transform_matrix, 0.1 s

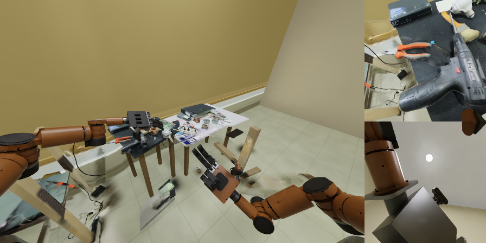R 422 -176 229, -36 0 93, -15 -99 -5, 150, tips -94 -45 167, -184 -206 116, -160 -231 112, -37 -90 42, -19 -109 35. L 782 277 119, 17 25 -95, 89 -45 5, 151, tips -95 46 167, -183 207 115, -160 232 111, -36 90 44, -18 109 35. Base. Camera 91 -1 657, 85 0 -53, 0 -100 0
right matrix: -0.920 -0.145 -0.363 0.422 0.155 -0.988 0.003 -0.176 -0.359 -0.053 0.932 0.229; gripper: 0.150; thumb: -0.094 -0.045 0.167; index: -0.184 -0.206 0.116; middle: -0.160 -0.231 0.112; ring: -0.037 -0.090 0.042; little: -0.019 -0.109 0.035
left matrix: 0.420 0.891 0.173 0.782 0.857 -0.452 0.246 0.277 0.298 0.045 -0.954 0.119; gripper: 0.151; thumb: -0.095 0.046 0.167; index: -0.183 0.207 0.115; middle: -0.160 0.232 0.111; ring: -0.036 0.090 0.044; little: -0.018 0.109 0.035
base: 0.000 0.000 0.000

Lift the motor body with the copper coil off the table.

right matrix: -0.919 -0.147 -0.365 0.422 0.156 -0.988 0.003 -0.176 -0.361 -0.054 0.931 0.229; thumb: -0.094 -0.046 0.167; ring: -0.038 -0.091 0.042
left matrix: 0.421 0.890 0.173 0.782 0.857 -0.453 0.245 0.277 0.297 0.045 -0.954 0.119; middle: -0.159 0.232 0.111
base: 0.006 0.004 -0.019
